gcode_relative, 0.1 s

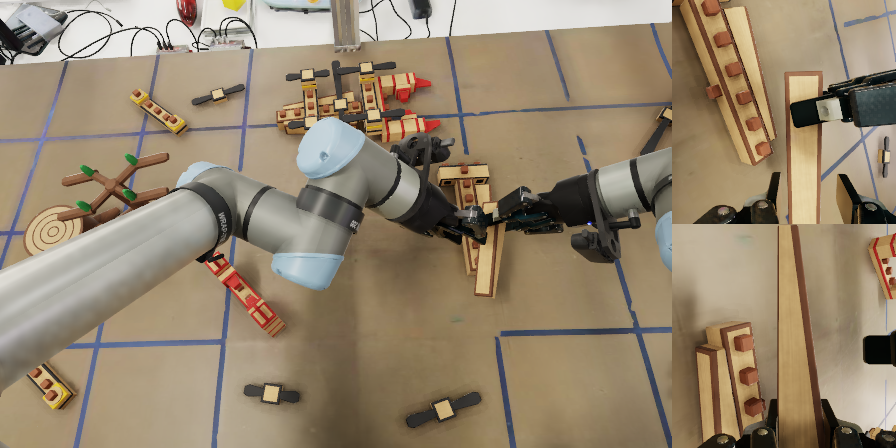R 477 -244 108, 8 72 -69, 9 68 72, 30. L 439 -189 148, -9 -68 -73, -30 -68 67, 41. Camera 181 -18 786, 41 5 -91, -2 -100 -7

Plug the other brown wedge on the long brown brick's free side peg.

T1 G91 G1 X0.0 Y0.0 Z0.0 A0.0 B0.0 C0.0 S0.3
T2 G91 G1 X-0.8 Y-7.2 Z-7.7 A0.5 B0.1 C0.2 S41.9
